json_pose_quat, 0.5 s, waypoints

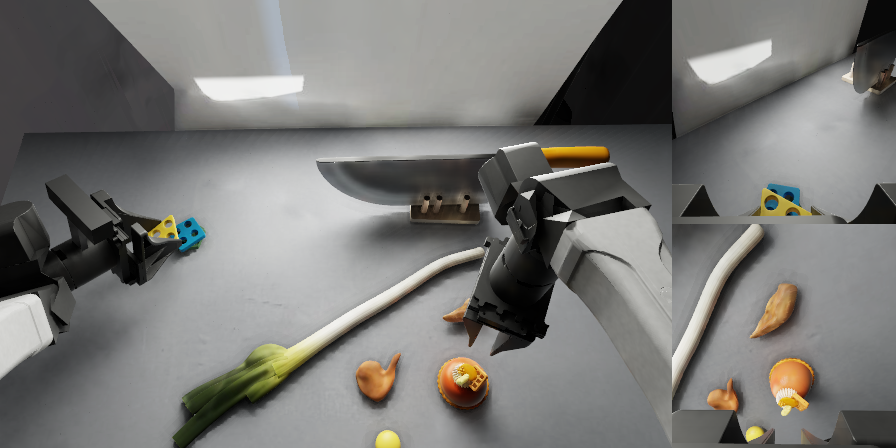R 331 -131 124, 0 0 -100, -37 -93 0, 23. L 487 294 58, 73 -61 -30, -64 -77 0, 41. Camera 142 32 736, 49 2 -87, 5 -100 0
{"right": {"position": [0.331, -0.131, 0.124], "rotation": [0.001, -0.982, 0.188, 0.002], "gripper": 0.023}, "left": {"position": [0.487, 0.294, 0.058], "rotation": [0.203, 0.758, -0.275, 0.556], "gripper": 0.041}}

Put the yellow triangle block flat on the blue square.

{"left": {"position": [0.507, 0.281, 0.048], "rotation": [0.191, 0.765, -0.263, 0.556], "gripper": 0.000}}
